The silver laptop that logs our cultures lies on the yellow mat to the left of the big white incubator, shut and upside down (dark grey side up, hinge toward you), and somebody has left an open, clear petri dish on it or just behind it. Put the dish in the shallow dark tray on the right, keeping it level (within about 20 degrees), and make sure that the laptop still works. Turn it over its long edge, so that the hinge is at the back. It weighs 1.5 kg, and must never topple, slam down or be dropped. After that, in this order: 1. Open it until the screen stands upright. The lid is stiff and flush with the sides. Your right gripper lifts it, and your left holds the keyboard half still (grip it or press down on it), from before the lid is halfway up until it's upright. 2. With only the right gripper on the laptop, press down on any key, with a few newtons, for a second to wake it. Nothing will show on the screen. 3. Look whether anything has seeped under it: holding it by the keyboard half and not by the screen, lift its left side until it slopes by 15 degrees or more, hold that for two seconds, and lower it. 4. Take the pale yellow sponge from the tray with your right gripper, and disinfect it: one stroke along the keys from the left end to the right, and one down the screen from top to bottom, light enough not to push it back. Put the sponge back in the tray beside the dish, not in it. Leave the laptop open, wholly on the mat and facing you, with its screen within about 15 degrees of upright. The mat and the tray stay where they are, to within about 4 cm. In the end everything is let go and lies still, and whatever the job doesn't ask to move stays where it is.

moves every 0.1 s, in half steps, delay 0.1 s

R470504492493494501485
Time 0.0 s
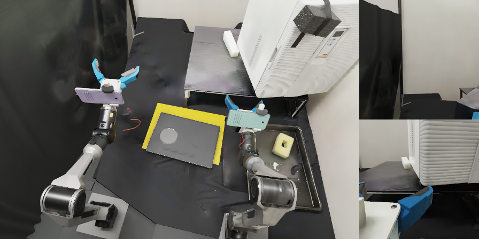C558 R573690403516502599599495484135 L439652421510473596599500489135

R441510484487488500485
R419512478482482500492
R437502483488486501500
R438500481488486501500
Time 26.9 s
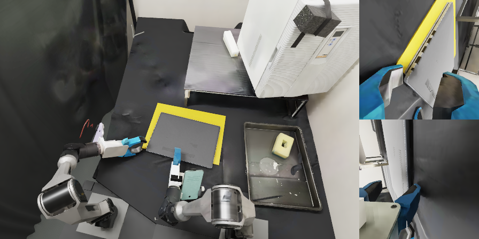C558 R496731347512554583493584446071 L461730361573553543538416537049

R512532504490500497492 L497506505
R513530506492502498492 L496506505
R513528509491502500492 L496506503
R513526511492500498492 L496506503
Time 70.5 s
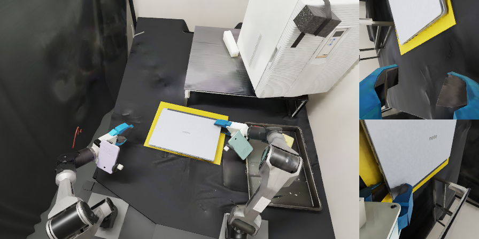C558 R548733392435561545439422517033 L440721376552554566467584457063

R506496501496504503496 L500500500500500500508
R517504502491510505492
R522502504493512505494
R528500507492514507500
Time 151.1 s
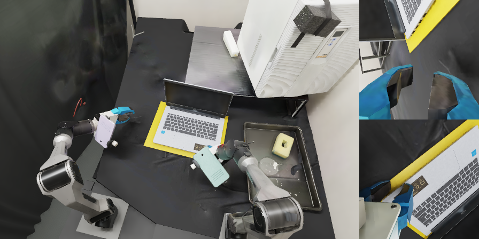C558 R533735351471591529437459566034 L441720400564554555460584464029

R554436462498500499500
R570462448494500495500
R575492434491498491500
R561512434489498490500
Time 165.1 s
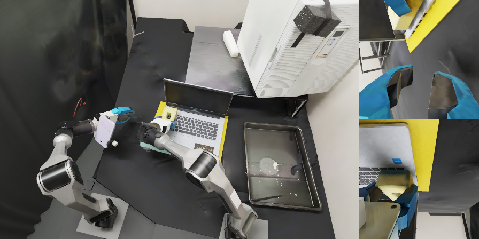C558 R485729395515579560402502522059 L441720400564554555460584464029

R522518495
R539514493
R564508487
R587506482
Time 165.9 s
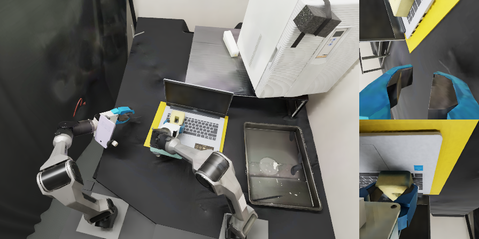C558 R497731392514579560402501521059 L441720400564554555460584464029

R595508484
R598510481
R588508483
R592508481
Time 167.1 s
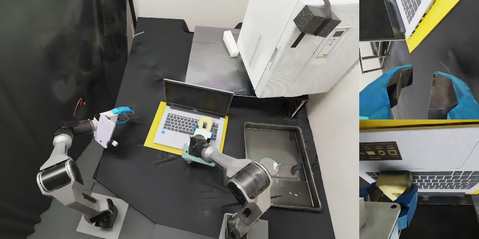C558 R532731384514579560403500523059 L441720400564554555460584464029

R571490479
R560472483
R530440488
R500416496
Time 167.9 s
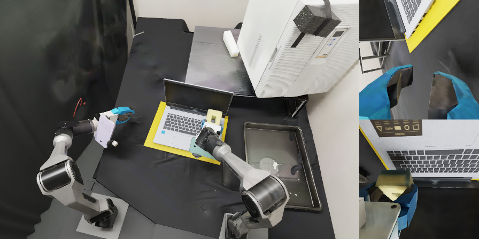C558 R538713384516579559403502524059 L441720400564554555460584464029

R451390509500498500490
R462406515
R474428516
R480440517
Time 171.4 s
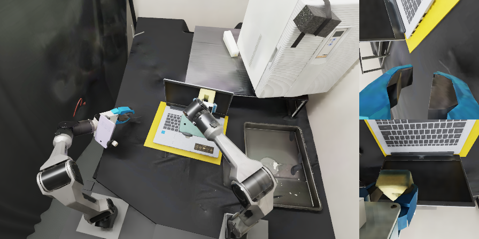C558 R528688393515579560403502523058 L441720400564554555460584464029

R503502504
R503504508
R503518508
R501528507
R501550507
R503562508
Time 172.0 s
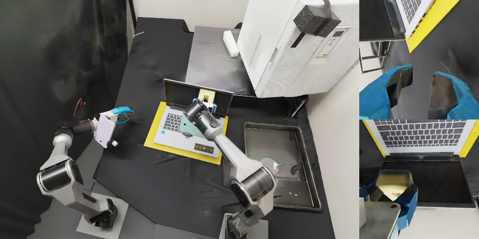C558 R528691393515579560403501522058 L441720400564554555460584464029

R505570512
R507572512
R507574512
R507574512
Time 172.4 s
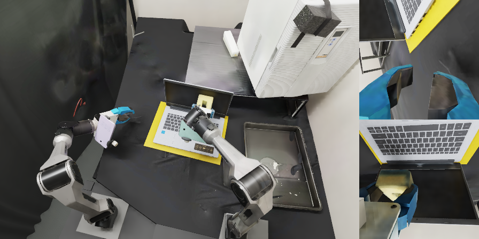C558 R527702394514579559403500522058 L441720400564554555460584464029

R509574513
R510572512
R511550510
R511544510
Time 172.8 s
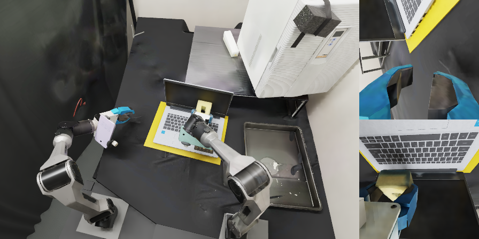C558 R527713394514579559403500523058 L441720400564554555460584464029

R509538509
R510540507
R510532507
R511528505
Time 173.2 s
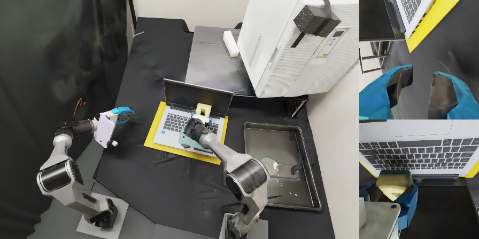C558 R527719395514579560403500523058 L441720400564554555460584464029

R511524505
R511522505
R511522505
R511522505
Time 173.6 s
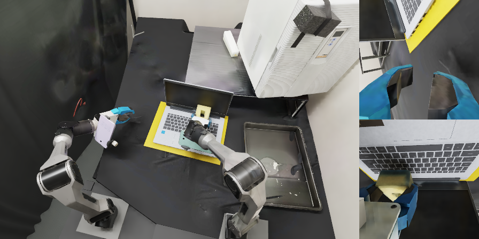C558 R527723395514579560403500523058 L441720400564554555460584464029

R511522505
R512518504
R512510504
R512506504
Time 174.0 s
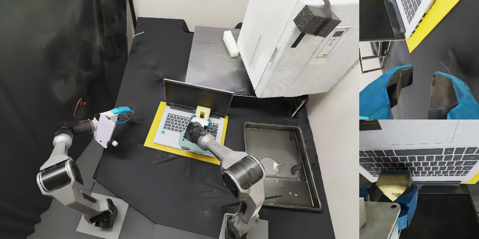C558 R527726395514579560403500523058 L441720400564554555460584464029

R512504504
R512502504
R512502504
R510502503
R510502503
R510502503
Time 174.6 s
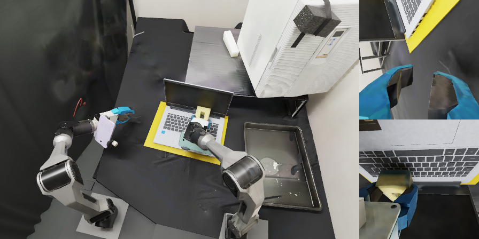C558 R528726395514579560403501523058 L441720400564554555460584464029

R508500502
R506498501
R507498499
R507498499
R506498501
R504498500
R504498500
R499498479
R493496459
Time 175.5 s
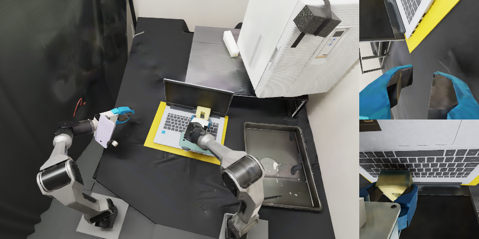C558 R528727396515579560402501522058 L441720400564554555460584464029

R508490444
R512482435
R527476440
R542476447499496502490
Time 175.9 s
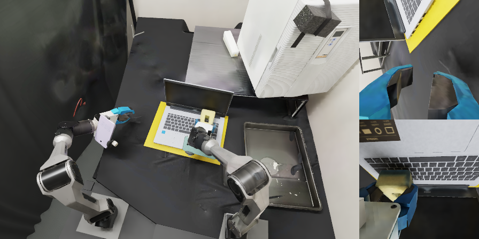C558 R534726389517578560403503525058 L441720400564554555460584464029

R546476456
R551478460498494504490
R551480460497494505490
R548482461499494506490
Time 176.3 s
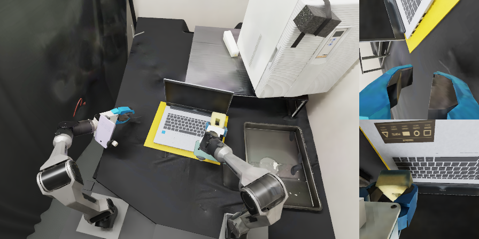C558 R547722382519578559403505525058 L441720400564554555460584464029

R548486466499498506490
R549492468499500506490
R552494472501500507490
R553496475501502507490
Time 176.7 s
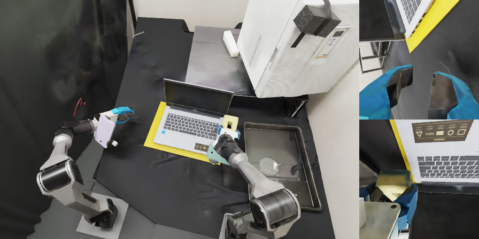C558 R560720377521579558404506527058 L441720400564554555460584464029

R553496479501502507490
R553496484502504505490
R525496490504500506490
R527496491504500506490
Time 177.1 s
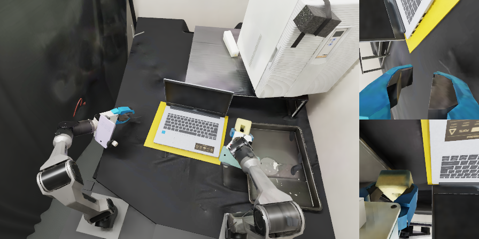C558 R574720373524580556405506532058 L441720400564554555460584464029

R533496492505502507490
R549496491505504507490
R527494495505500507490
R528492498506500505490
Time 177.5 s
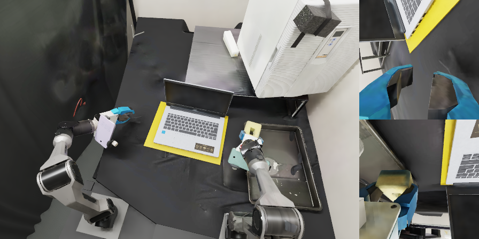C558 R585721370526580554407506536058 L441720400564554555460584464029

R534490499506502505490
R550490498506504505490
R528490503506500505490
R530488506509500504490
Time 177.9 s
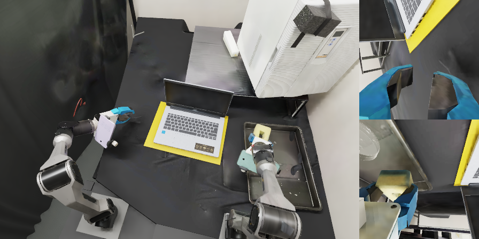C558 R596722366527581552408506540058 L441720400564554555460584464029

R542486510510502503490
R559486507510504503490
R537488511510502503490
R538488514510502503490
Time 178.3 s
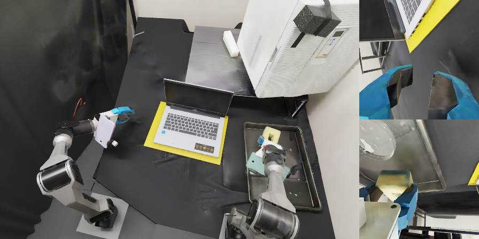C558 R606722363529581551410505543058 L441720400564554555460584464029

R548490515510504503490
R564490511509504500490
R564502514509504500490
R556512517509502500490
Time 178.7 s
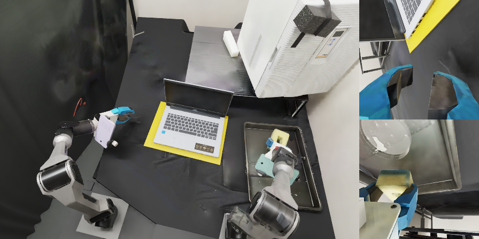C558 R616723361530581550411504546058 L441720400564554555460584464029

R544516519509500500490
R530516521509500500490
R517514524509500500490
R511514523508500497490
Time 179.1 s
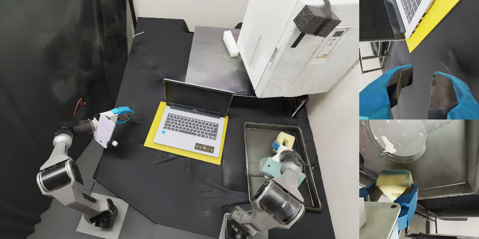C558 R623728360529581551411503546058 L441720400564554555460584464028

R505514521507500499490
R501508516505502498490
R497506514
R496508513
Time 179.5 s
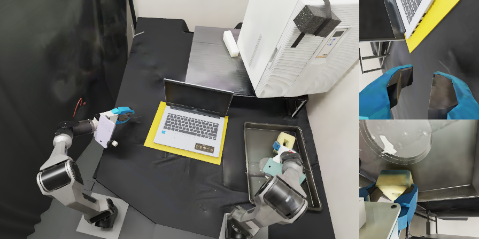C558 R625731361530580552411503546058 L441720400564554555460584464028

R493510514
R492510516
R493508514
R493508514
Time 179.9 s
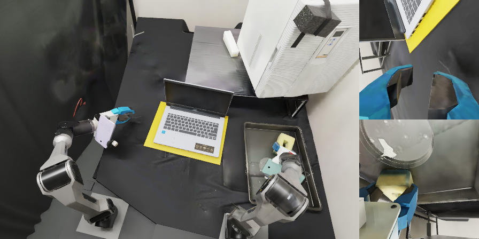C558 R626733361530580552411503546058 L441720400564554555460584464028

R491504513
R492502512
R490500511
R490500511
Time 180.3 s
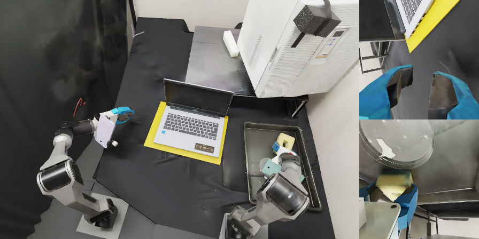C558 R626734361530580552411503546058 L441720400564554555460584464028

R490500511
R492500512
R493500510
R492500507
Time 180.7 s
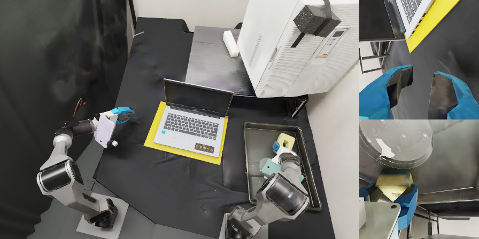C558 R626734362531579553412503548058 L441720400564554555460584464028

R493502505
R495502502
hold
hold
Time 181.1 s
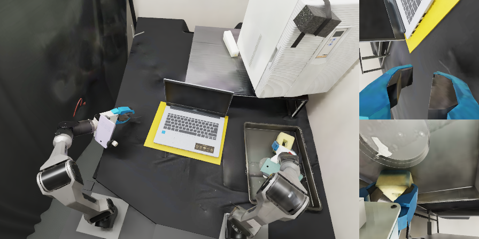C558 R625734362531579553412502548058 L441720400564554555460584464028

hold
hold
R500500500500500500540
R500500500500500500540
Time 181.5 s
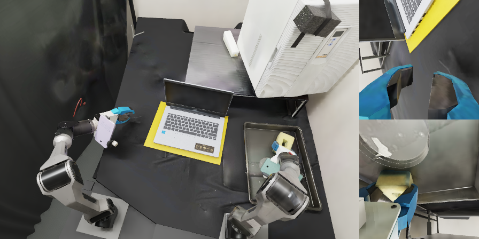C558 R625734362531579553412502547061 L441720400564554555460584464028

R500500500500500500534
R500500500500500500515
hold
hold
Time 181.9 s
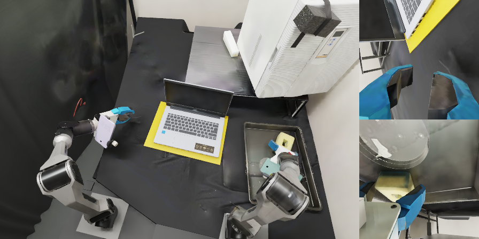C558 R625734362531579553412502547099 L441720400564554555460584464028

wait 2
R495476496
R490454488502498501500
R486428480
R486408475
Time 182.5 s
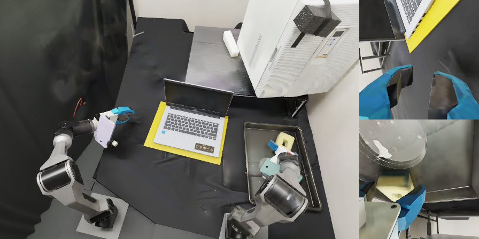C558 R623732361529580553412501547099 L441720400564554555460584464028

R487396463
R487390454
R488402452
R491414455
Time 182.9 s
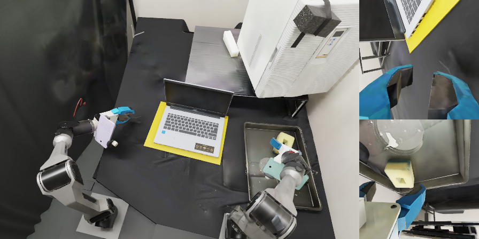C558 R620717357528579554411500546099 L441720400564554555460584464028

R497444470
R502468483
R507482490
R508484493
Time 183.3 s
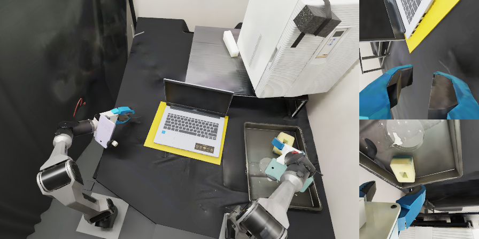C558 R618710353528580554411500545099 L441720400564554555460584464028

R510484494
R510482494
R509484495
R505490498
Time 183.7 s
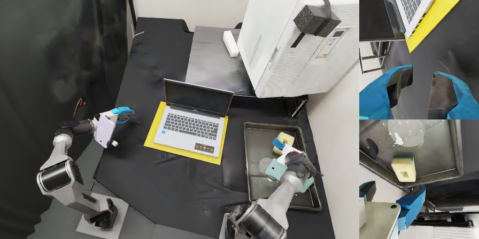C558 R618709352529579554411501546099 L441720400564554555460584464028

R503496499
hold
hold
hold
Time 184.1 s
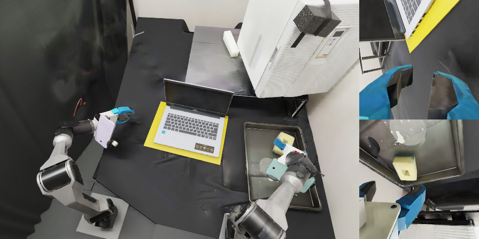C558 R619708352529579554411501546099 L441720400564554555460584464028

hold
hold
hold
hold
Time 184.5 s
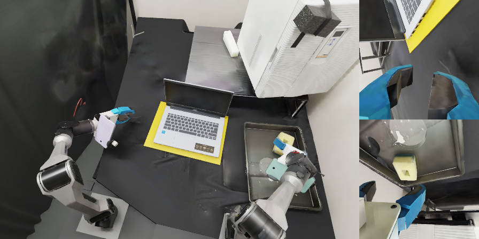C558 R619708352529579554411501546099 L441720400564554555460584464028

hold
hold
hold
hold
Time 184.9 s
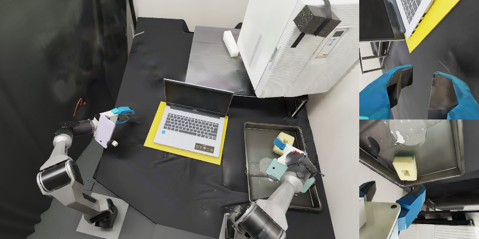C558 R619708352529579554411501546099 L441720400564554555460584464028

hold
hold
hold
hold
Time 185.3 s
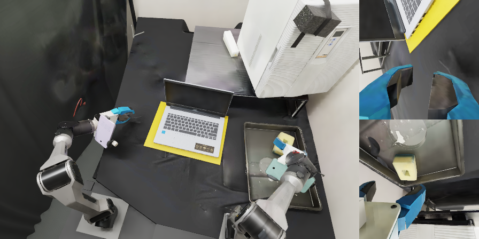C558 R619708352529579554411501546099 L441720400564554555460584464028

done
